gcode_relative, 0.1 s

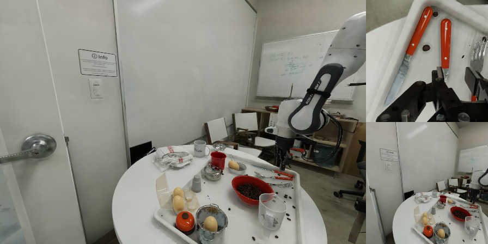R 459 -224 80, -3 0 -100, -52 86 1, 35. Camera 411 615 480, 62 -74 -25, -76 -64 2

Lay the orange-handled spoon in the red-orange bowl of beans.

G91 G1 X0.4 Y0.2 Z0.2 A0.0 B0.1 C0.0 S35.7
